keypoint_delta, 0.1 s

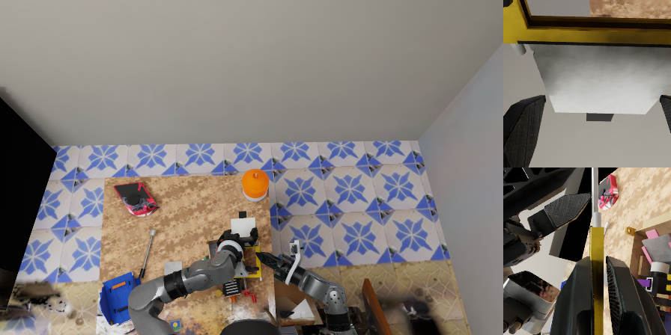R 39 969 206, -84 18 51, 36 89 27, 8. L -11 959 268, 28 64 72, -92 38 2, 74. Camera 1146, 1 90 44, 100 -2 0

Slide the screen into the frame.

R502500502505507507500493503 L500500501538485498464516499
